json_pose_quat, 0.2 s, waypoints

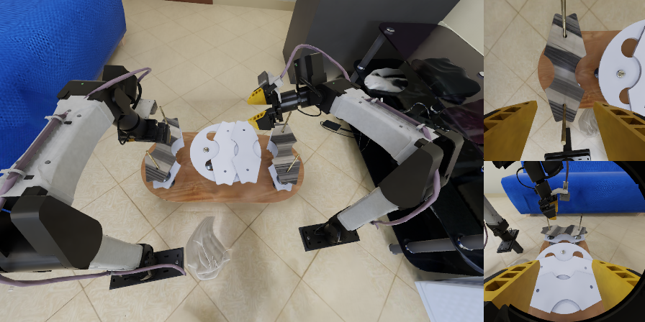R 358 -53 444, 14 91 -39, 99 -15 0, 75. L 357 267 355, 32 -5 -95, -16 -99 0, 76. Camera -31 75 835, 48 -15 -86, -17 -98 8
{"right": {"position": [0.358, -0.053, 0.444], "rotation": [0.362, -0.632, -0.542, -0.419], "gripper": 0.075}, "left": {"position": [0.357, 0.267, 0.355], "rotation": [0.014, 0.983, -0.080, 0.165], "gripper": 0.076}}

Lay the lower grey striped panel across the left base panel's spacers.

{"right": {"position": [0.357, -0.053, 0.444], "rotation": [0.363, -0.635, -0.540, -0.417], "gripper": 0.076}, "left": {"position": [0.331, 0.273, 0.426], "rotation": [0.012, 0.975, -0.074, 0.211]}}
